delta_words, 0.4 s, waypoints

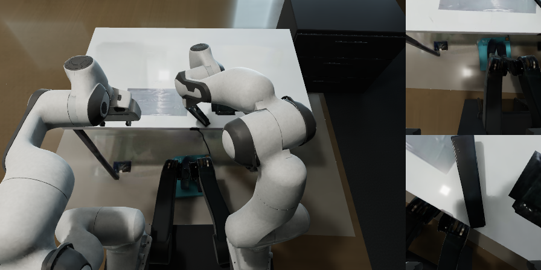R 15 871 674, 8 99 -14, 85 0 53, 78. L -302 715 465, 1 100 1, 100 -2 1, 78. Camera 1034, 1 86 50, 100 -1 0

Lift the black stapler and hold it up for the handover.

R left 40 down 60 away 58 tipnear 2 ccw 8 tipright 2
